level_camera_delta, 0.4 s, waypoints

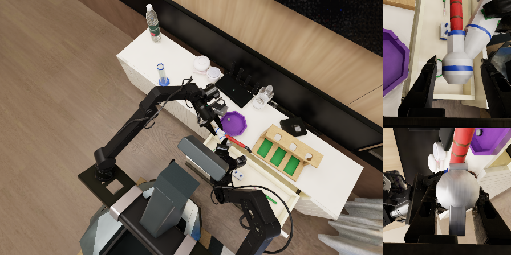R 145 824 215, 27 38 89, -3 92 -38, 32. L 121 844 275, 55 50 -66, -58 -34 -74, 50. Camera 1140, 0 94 33, 100 0 0

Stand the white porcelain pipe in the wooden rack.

R585519446463471480468 L475480529501500502503
